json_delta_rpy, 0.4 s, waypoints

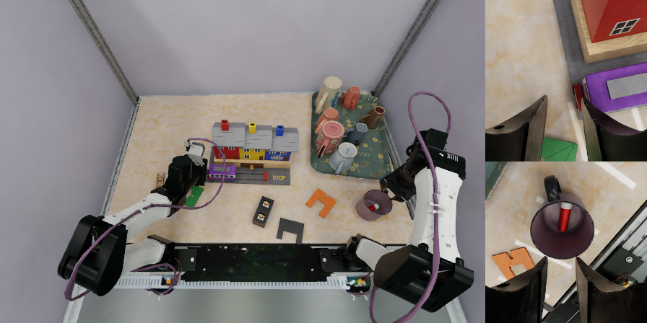R 173 -406 161, 17 -29 -94, -87 -50 0, 28. L 313 205 65, 82 -21 -53, -25 -97 -1, 34. Camera -110 21 863, 50 3 -87, 0 -100 -3

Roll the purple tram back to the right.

{"right": {"position": {"x": 0.2, "y": -0.1, "z": 0.2}, "rotation": {"roll": 0.0, "pitch": -0.1, "yaw": -0.1}, "grip": 0.31}, "left": {"position": {"x": 12.3, "y": -67.9, "z": 20.0}, "rotation": {"roll": -4.7, "pitch": -4.0, "yaw": 4.9}}}
